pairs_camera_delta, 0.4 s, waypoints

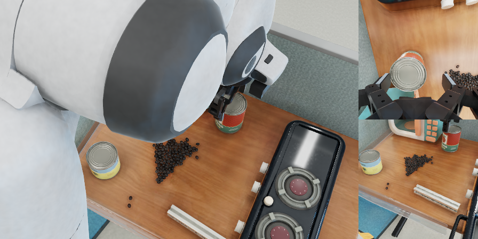R 111 -37 907, 0 53 85, -58 69 -43, 85. Camera 851, 0 -53 -85

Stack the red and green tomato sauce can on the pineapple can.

position x=+8 y=-8 z=+5 rotation rx=-0.1 ry=+0.0 rz=+0.0 grip=+1
